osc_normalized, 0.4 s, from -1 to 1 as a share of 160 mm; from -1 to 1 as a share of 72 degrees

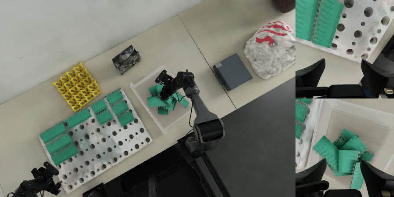R 317 -300 116, 6 31 -95, 42 -87 -26, 77. L 203 407 128, -1 0 -100, -93 -38 1, 82. Camera 194 -121 1111, 13 -8 -99, -48 -88 0

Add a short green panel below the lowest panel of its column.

[-0.007, -0.012, -0.024, 0.004, 0.004, -0.005, -0.57, 0.000, 0.000, 0.000, 0.000, 0.000, 0.000, -0.65]
